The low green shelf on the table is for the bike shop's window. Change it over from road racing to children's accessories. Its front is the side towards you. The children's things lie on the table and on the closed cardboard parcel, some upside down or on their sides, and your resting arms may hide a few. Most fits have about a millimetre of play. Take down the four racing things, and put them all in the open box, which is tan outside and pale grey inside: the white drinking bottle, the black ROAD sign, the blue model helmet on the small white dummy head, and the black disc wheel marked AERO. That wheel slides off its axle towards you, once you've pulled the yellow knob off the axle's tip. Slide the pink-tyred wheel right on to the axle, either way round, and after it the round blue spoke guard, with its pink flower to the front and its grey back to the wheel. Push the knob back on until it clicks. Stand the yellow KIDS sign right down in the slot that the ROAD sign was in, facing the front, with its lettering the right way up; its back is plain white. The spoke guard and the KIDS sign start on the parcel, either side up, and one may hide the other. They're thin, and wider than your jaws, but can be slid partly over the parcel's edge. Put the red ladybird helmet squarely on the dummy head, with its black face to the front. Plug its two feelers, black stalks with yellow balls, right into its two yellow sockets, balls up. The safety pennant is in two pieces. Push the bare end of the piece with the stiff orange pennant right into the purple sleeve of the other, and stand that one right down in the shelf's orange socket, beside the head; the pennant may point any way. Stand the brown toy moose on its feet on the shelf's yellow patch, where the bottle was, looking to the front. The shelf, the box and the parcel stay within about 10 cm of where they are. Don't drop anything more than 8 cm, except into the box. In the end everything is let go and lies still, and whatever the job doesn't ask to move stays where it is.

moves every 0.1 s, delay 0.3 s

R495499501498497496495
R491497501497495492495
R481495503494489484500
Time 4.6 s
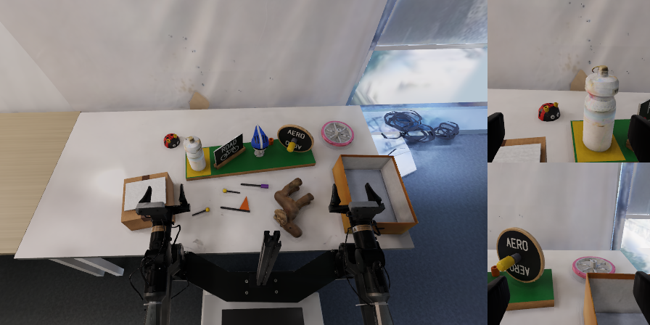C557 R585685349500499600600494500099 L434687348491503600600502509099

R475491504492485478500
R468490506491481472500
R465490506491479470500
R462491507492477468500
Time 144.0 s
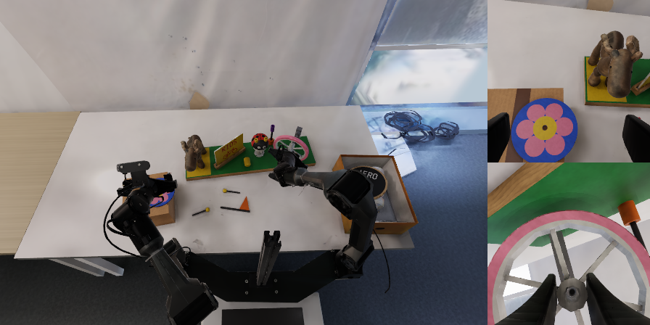C557 R544718404521555581411477539023 L427674349488564576599500516090

R504500509
R503500507499500502490
R503500507
R503500507
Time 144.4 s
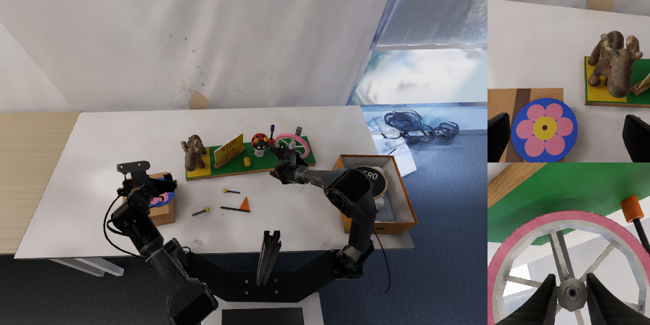C557 R545718407521555581411477539023 L427674349488564576599500516090

R503500508
R504500509
R504500509
R503500507
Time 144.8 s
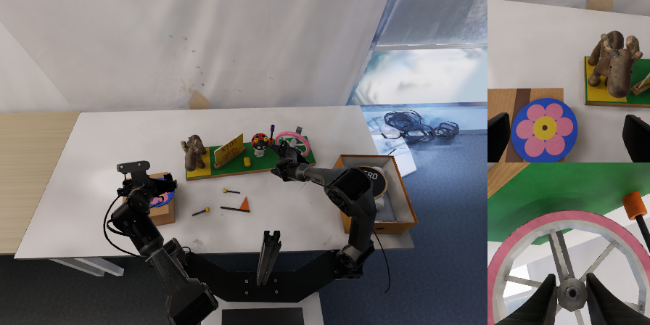C557 R546718409521556581411476539023 L427674349488564576599500516090

R503500506499500502490
R503500507
R504500508
R504500509
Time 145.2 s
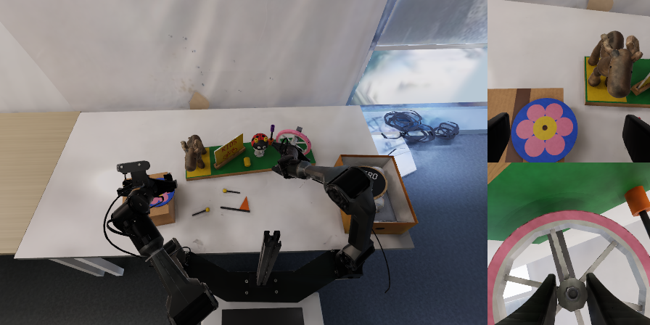C557 R547718412520556580411476539023 L427674349488564576599500516090

R504500509
R503500507
R503500507500501502490
R503500507
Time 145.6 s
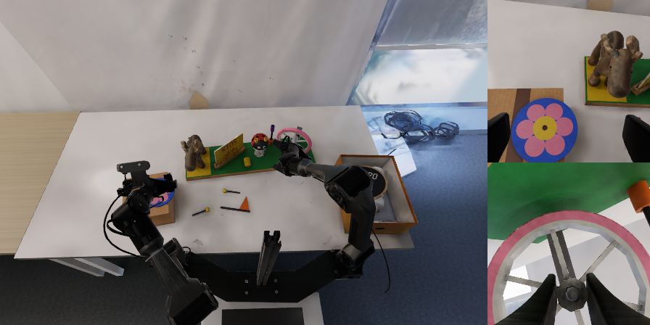C557 R548718414520556580411475539023 L427674349488564576599500516090

R503500508
R503500508
R502500506
R501500503
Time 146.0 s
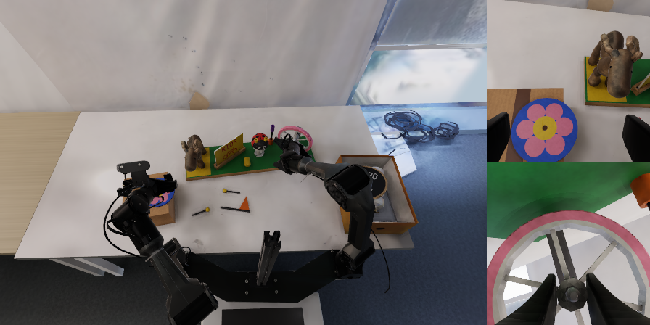C557 R550718416520556580412475540023 L427674349488564576599500516090

R500500502
R500500502
R500500502
R501500502
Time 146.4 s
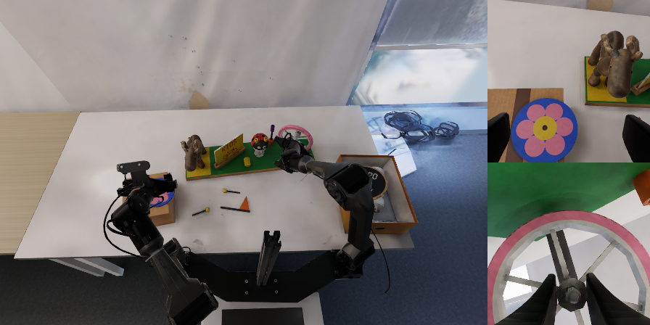C557 R550718417520556580412475540023 L427674349488564576599500516090

R501500502
R501500502
R500500500
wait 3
R500500500500500500520
R500500500500500500520
R497494490500500500515
R492489479
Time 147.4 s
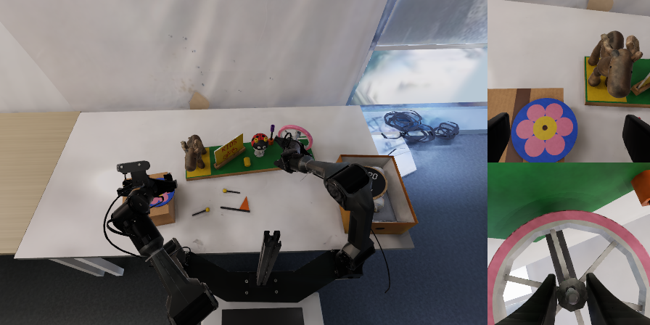C557 R550718417520557580412474540026 L427674349488564576599500516090

R487483468499498500500
R483480461498497500500
R464490462494487505500
R446501464490479509500
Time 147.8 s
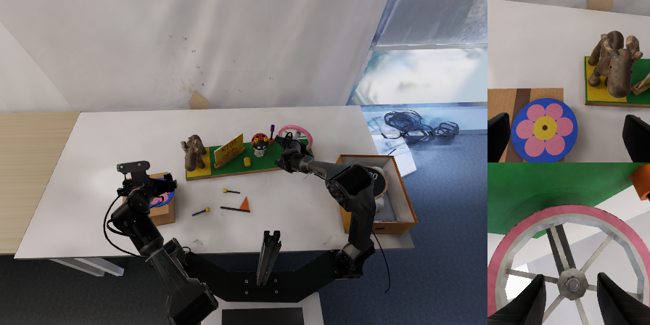C557 R549715414520556580412473540041 L427674349488564576599500516090

R431514470488471514500
R424522475487468517500
R422525477488467519500
R421526478489467521500
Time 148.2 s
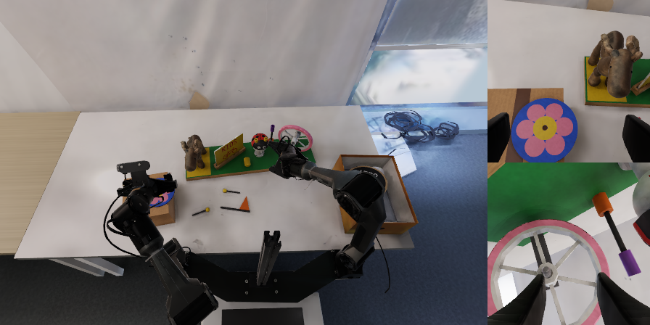C557 R535712404501563578409469526041 L427674349488564576599500516090

R422524478489468523500
R423520477489470525500
R424511469488471527500
R424504461487473529500
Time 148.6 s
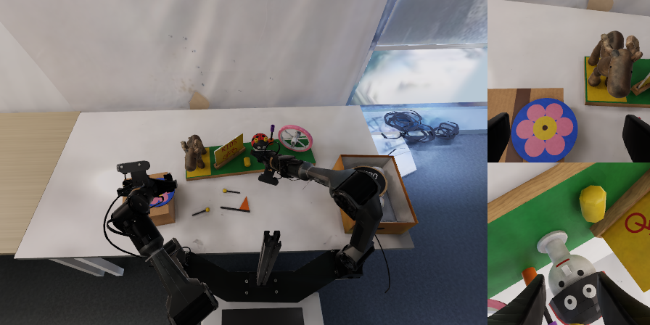C557 R506721397455567559415447496041 L427674349488564576599500516090

R425495453486476530500
R425489448485478531500
R425484444485480532500
R427481443484481532500
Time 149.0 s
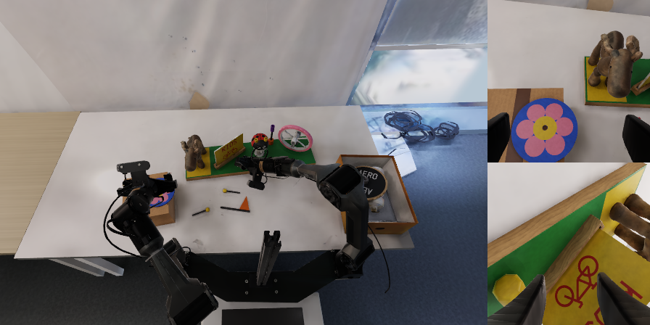C557 R483724386423554533439423484041 L427674349488564576599500516090

R431483446485483531500
R435484450485484530500
R443490459487487527500
R449494467488489524500
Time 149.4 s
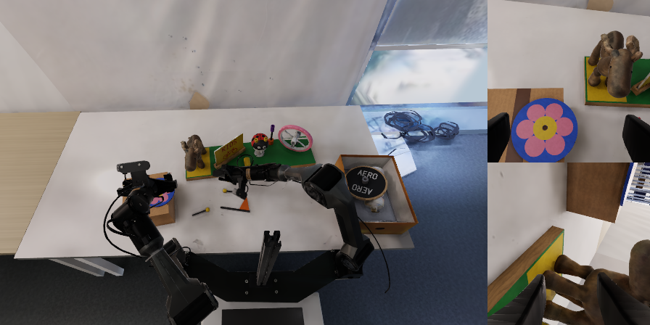C557 R462720372406532511467406487041 L427674349488564576599500516090

R458496476491492519500
R465496482493494514500
R473495487495497508500
R477494490496498505500
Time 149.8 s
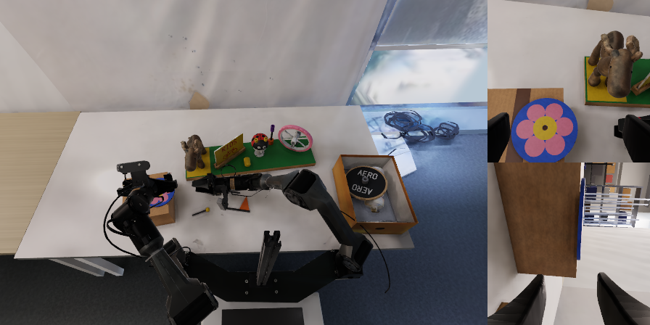C557 R444719361400507496493400496041 L427674349488564576599500516090

R483495492496499503500
R486497493497499501500
R491500494497500500500
R494500494
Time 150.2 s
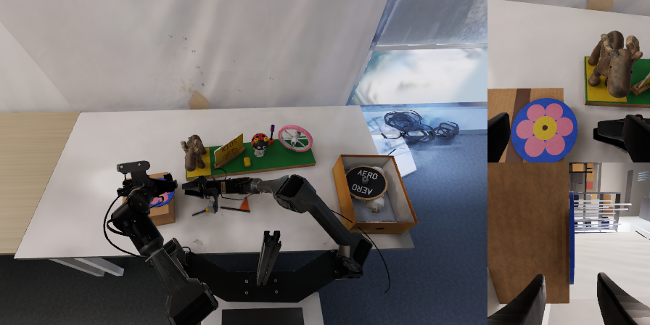C557 R437718359400500494501400497041 L427674349488564576599500516090

R496500493497499500500
R497500493497499500500
R497499493
R498499495
